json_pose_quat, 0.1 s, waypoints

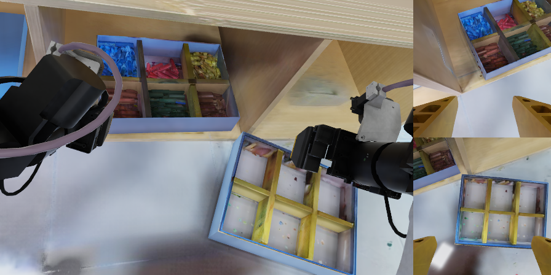R 277 -275 298, 49 -1 -87, 1 -100 2, 94. L 280 122 203, 72 -4 -70, -3 -100 3, 54. Camera 2 1 691, 52 -16 -84, 18 -94 29
{"right": {"position": [0.277, -0.275, 0.298], "rotation": [0.010, 0.968, 0.009, 0.251], "gripper": 0.094}, "left": {"position": [0.280, 0.122, 0.203], "rotation": [0.019, 0.921, -0.007, 0.389], "gripper": 0.054}}

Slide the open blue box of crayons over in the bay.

{"left": {"position": [0.313, 0.108, 0.183], "rotation": [0.005, 0.915, 0.033, 0.402]}}
